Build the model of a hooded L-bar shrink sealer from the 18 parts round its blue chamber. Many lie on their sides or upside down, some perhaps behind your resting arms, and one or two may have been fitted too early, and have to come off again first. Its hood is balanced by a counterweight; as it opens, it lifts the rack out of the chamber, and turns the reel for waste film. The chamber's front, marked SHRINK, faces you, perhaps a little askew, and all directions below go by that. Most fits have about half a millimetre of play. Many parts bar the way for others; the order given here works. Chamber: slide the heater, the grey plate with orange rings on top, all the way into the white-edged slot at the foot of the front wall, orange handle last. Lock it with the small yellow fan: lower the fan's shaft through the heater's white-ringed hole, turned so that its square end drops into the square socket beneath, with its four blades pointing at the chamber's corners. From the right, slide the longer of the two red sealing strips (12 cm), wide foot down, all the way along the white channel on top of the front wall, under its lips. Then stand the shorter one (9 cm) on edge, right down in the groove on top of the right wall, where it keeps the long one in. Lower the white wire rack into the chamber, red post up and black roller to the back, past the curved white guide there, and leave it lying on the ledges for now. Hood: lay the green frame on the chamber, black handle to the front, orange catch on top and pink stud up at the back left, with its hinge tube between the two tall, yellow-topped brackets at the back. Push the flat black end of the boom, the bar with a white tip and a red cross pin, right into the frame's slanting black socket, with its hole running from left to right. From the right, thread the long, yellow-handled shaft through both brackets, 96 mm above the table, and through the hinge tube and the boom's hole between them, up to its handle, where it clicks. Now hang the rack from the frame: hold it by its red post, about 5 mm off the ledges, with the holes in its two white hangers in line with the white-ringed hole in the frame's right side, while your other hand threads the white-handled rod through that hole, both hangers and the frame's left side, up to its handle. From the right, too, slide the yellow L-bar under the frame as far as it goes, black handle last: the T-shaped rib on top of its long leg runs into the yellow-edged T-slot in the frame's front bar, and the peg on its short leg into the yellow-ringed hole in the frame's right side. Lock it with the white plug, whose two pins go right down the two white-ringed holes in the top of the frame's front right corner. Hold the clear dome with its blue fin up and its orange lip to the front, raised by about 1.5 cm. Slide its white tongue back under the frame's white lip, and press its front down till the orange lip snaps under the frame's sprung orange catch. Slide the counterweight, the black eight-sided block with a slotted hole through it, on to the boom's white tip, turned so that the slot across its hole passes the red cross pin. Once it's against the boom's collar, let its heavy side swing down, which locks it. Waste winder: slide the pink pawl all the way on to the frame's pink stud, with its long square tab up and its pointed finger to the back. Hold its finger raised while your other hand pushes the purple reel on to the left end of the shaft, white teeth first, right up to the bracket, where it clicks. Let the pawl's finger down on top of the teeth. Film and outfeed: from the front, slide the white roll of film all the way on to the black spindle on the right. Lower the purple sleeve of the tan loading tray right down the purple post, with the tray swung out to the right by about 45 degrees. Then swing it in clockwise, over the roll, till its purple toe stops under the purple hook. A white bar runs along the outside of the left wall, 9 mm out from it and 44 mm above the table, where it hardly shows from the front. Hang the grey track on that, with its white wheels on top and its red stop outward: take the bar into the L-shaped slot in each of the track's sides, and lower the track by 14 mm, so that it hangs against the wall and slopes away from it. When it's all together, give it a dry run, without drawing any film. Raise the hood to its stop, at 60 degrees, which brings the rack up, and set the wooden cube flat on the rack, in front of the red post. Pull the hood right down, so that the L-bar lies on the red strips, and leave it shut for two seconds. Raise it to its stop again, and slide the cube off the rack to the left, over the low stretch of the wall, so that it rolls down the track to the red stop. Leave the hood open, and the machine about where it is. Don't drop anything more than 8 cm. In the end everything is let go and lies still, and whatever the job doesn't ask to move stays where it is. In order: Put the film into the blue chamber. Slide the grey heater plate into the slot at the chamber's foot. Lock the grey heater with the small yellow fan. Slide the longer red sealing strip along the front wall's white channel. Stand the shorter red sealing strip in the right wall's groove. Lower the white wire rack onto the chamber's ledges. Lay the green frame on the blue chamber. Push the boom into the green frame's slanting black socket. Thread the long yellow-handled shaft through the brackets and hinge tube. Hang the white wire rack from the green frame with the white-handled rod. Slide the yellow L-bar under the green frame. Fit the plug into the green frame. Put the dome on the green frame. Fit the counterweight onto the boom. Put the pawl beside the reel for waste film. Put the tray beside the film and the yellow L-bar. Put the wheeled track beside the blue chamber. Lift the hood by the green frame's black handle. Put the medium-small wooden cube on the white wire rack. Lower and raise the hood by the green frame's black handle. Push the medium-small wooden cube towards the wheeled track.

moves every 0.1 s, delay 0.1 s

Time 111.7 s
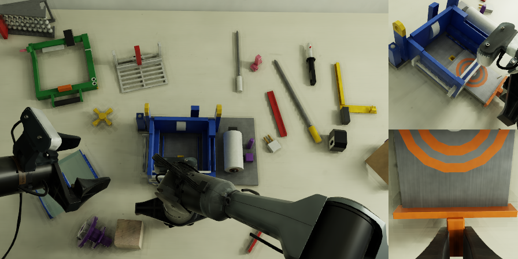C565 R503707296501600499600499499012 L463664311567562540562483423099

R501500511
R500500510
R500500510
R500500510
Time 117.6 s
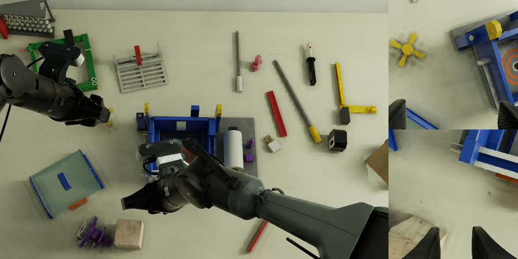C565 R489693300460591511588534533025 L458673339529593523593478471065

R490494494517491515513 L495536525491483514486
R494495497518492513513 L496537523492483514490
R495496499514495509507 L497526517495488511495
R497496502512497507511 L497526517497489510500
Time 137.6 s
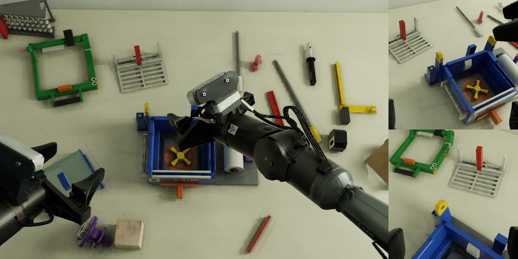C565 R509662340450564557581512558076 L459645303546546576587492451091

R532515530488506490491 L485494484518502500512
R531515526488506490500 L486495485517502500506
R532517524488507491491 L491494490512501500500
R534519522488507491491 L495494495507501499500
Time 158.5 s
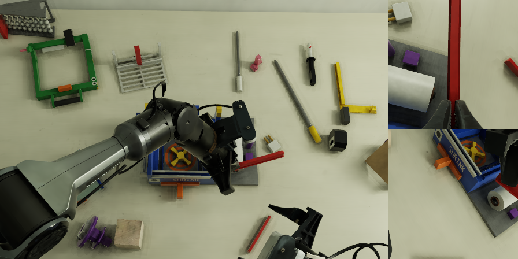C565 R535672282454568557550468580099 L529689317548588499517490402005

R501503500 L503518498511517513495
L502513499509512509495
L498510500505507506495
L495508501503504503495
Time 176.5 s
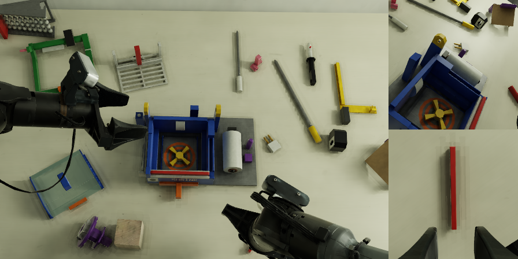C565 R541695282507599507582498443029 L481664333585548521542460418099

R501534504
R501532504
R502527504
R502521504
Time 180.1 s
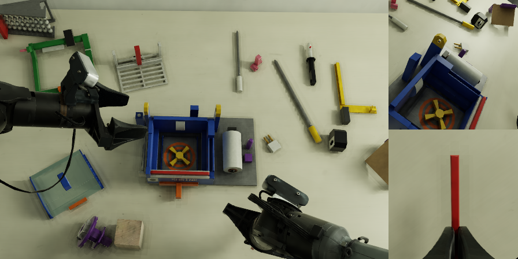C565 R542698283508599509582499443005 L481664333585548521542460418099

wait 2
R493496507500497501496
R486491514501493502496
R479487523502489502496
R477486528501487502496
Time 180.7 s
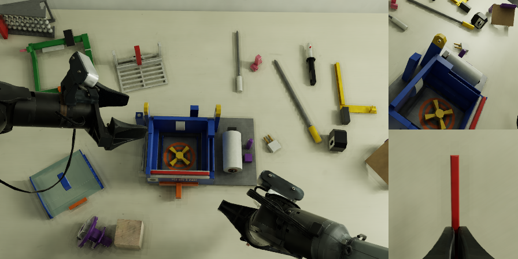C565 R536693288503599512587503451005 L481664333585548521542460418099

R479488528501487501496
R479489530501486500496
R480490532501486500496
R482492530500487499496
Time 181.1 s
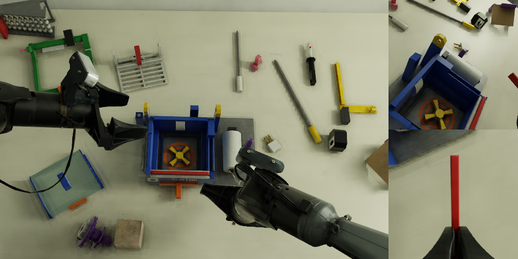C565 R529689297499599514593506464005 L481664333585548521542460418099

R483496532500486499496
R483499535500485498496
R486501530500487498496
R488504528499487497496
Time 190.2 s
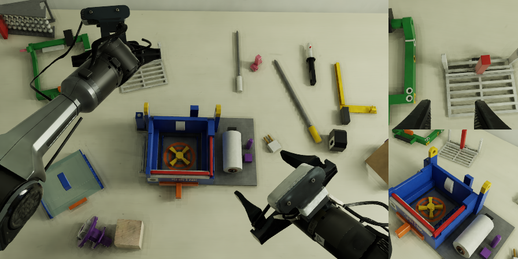C565 R536655302447549569574488566099 L468676375483577562598505521034

R497492498506497503500 L519512518511498500500
R496492500503498502500 L518507515510500499500
R496493501502499502500 L517505513508501499500
R496493501502499503500 L515502511507501499500
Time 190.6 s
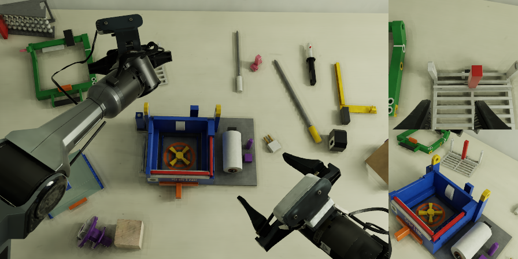C565 R536654301445546570572484567099 L471683378479571567596504526034

R496493501502499503500 L514501510506501499500
R497494501501499503500 L513500509506502499500
R498496500 L513499509506502500500
R499497501 L514499508506502500500
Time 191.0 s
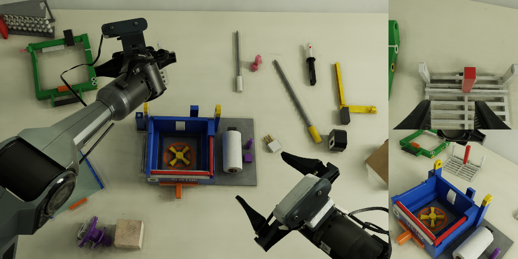C565 R535653301443544569572486568099 L473685380478569569596503528034

R500498501 L514500508506502500500
R501497501 L512498507505502499500
R500498501 L510495506504503499500
L509493505503503499500
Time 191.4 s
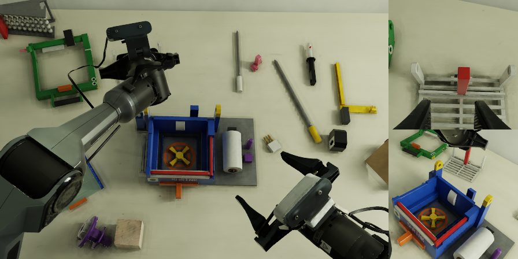C565 R535653301443544570572486568099 L474687380477568570596503529034

L508492505503503500500
L508493505503503500500
L508494504503503500500
L507495503502503500500
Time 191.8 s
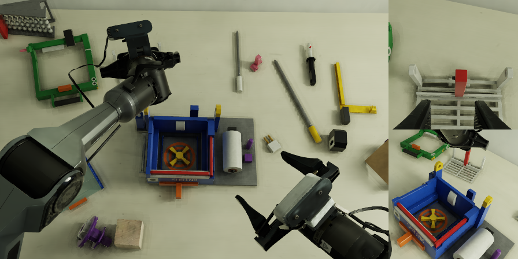C565 R535653301443544570572486568099 L475685381478567571596502528034

L505497502
L503498501
hold
hold
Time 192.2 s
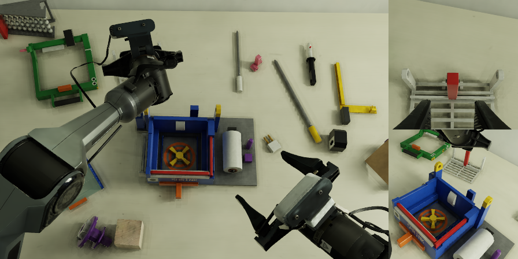C565 R535653301443544570572486568099 L476685382479566572596501526034

hold
L496505506
L494510512
L492517519
L489522523
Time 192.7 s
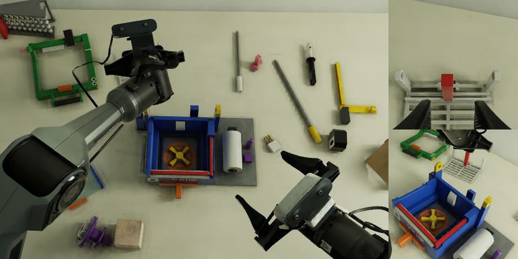C565 R535653301443544570572486568099 L477688385480566572597501525034

L488520522
L489516518
L492511514
L493508512
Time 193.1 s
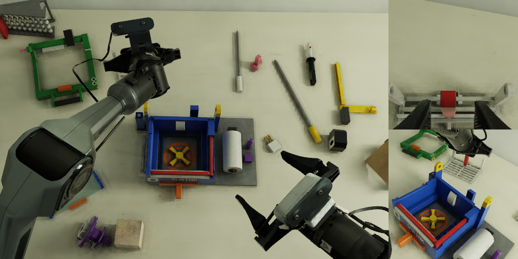C565 R535653301443544570572486568099 L475694390480566572597501525034

L494505508501499500486
L495502505501499500486
L495500503500499500493
L495499502
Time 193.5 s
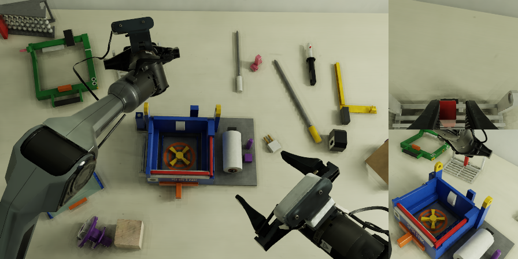C565 R535653301443544570572486568099 L474695392480566573597502525021

L495500501
L495501501
L496501500500498499489
L498501500500499499489
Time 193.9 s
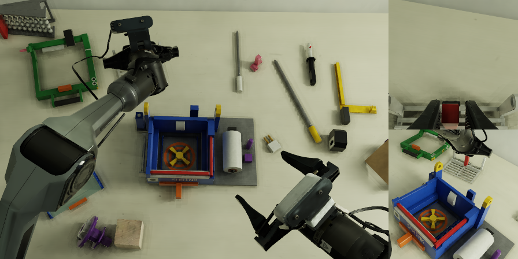C565 R535653301443544570572486568099 L473695392480566573597502525015

L499501500500499499495
hold
hold
hold
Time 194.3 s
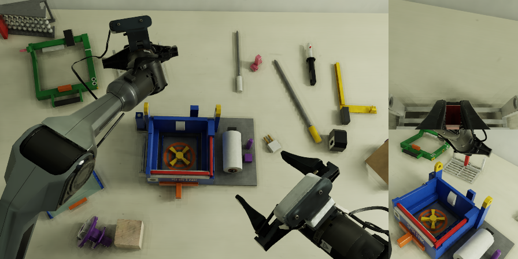C565 R535653301443544570572486568099 L473695393480566573597501526012

L500500499500500500488
L500500499500500500488
L500501499500500500488
hold
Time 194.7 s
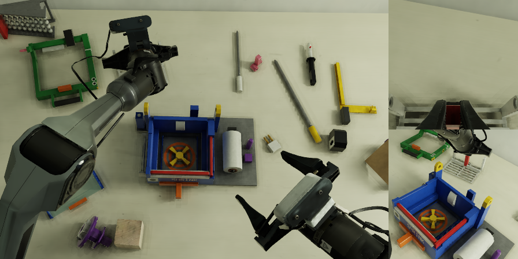C565 R535653301443544570572486568099 L473695393480566573597501526012

hold
L499491499
L499482499
L499469499
L499457500
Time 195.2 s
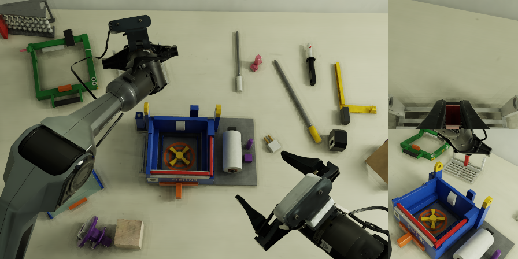C565 R535653301443544570572486568099 L474692392480567572597501526012

L499463502
L499474502
L498486501
L498491501
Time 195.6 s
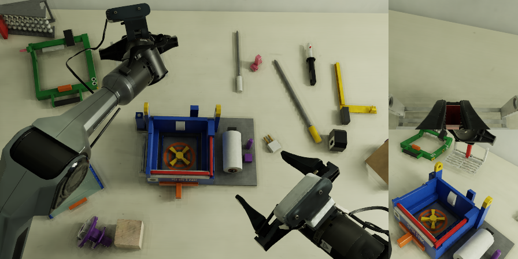C565 R535653301443544570572486568099 L473686392480566572597501526012

L499491501
L499491501
L499492501
L500493502
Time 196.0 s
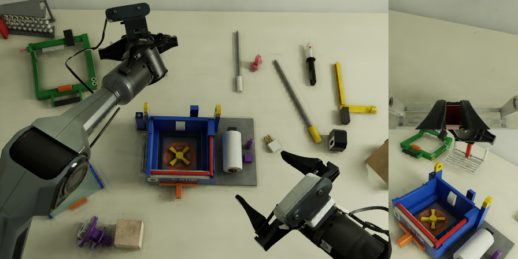C565 R535653301443544570572486568099 L473685392479566572596501526012

L500496501
L500498501
hold
hold
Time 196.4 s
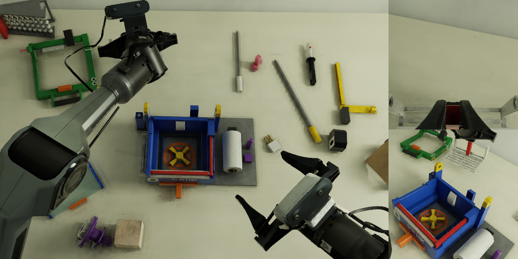C565 R535653301443544570572486568099 L473684392480566573597501526012

hold
L504488499502500499490
L509476499504501497490
L514455497508502495490
L517439496511502493490
L518430492512503492490
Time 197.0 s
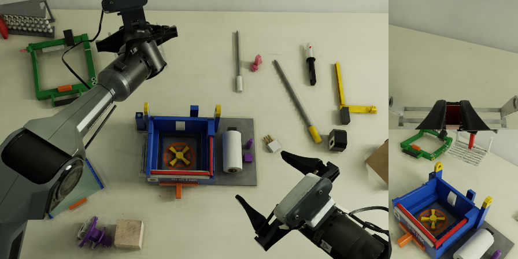C565 R535653301443544570572486568099 L475669392483560578596494526012

L519427490513503491490
L517429486513503491490
L515431484512503491490
L513432481512503491490
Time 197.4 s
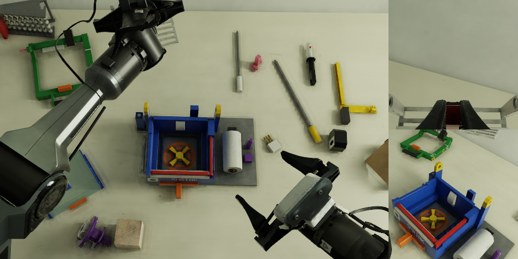C565 R535653301443544570572486568099 L479645388491550586596481521012

L512432479512503491490
L511433476512503490490
L510433474511503490490
L508435470511504490490
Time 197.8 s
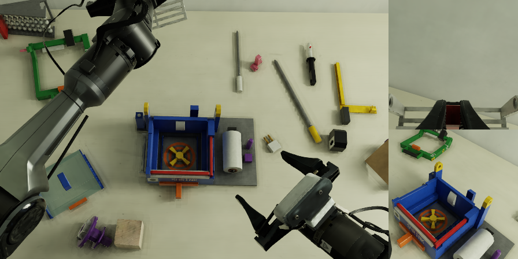C565 R535653301443544570572486568099 L481625382497540592594469516012

L506436468511504491490
L506439464510505490490
L506443461510505490490
L508450455508506490490
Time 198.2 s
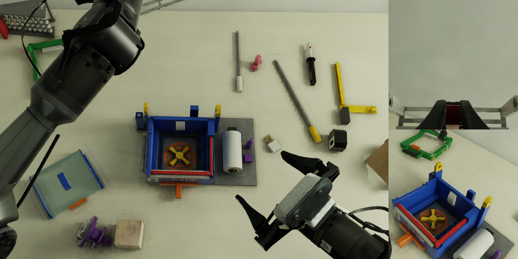C565 R535653301443544570572486568099 L481600369506527596589456507012

L511458449506508490490
L517488458500508495490
L523516470496507500490
L528536480492507503490
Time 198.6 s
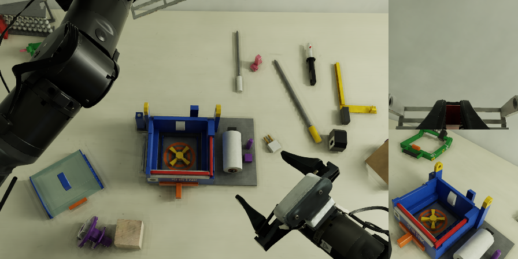C565 R535653301443544570572486568099 L484592356514523596586450500012

L522532489493505504490
L519532493494504505490
L519535495494503505490
L521543494492504507490
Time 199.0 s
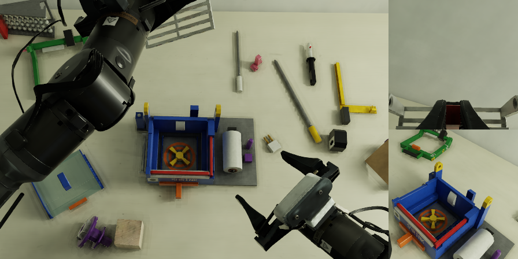C565 R535653301443544570572486568099 L490603353516532593589454500012

L518536496494503506490
L517538497494503507490
L518543497493503508490
L519549497492503509490
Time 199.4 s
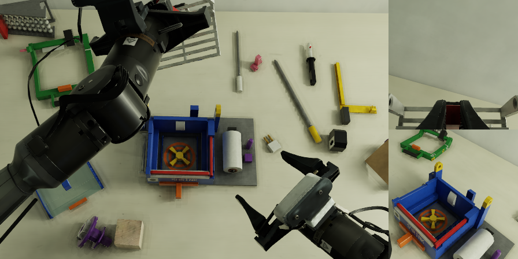C565 R535653301443544570572486568099 L494615351516541590592460501012

L516540498493502508490
L514541497494502508490
L513543495493502508490
L514549493492503509490
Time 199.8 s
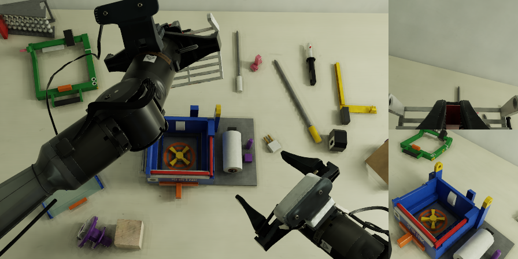C565 R535653301443544570572486568099 L497625350515547587594467502012

L512540495494503508490
L511541494494502508490
L510544493493502509490
L510550491492503510490
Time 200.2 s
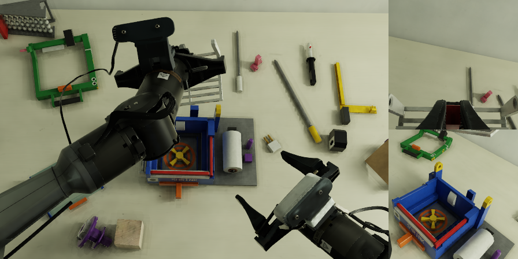C565 R535653301443544570572486568099 L499637348512554583597474503012

L507542493494502509490
L506542492494502509490
L505543490494502509490
L504549488493502511490
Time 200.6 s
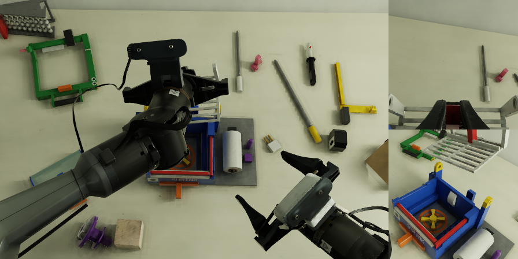C565 R535653301443544570572486568099 L500649345509561579599483502012

L504541490494502509490
L502540490494502509490
L500538490495502509490
L500539489495502509490
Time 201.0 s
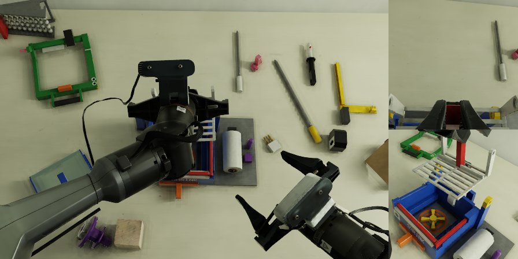C565 R535653301443544570572486568099 L500660342504566575600492502012

L500536490495502508490
L501529492496502507490
L501524495498502505490
L502522496498501504490
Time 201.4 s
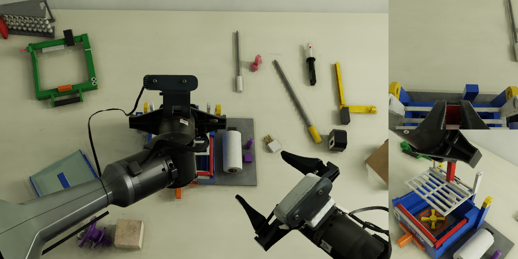C565 R535653301443544570572486568099 L499669340500570572600499502012

L502520496499501503490
L503518496499502502490
L503517497499502502490
L503517497499502502490
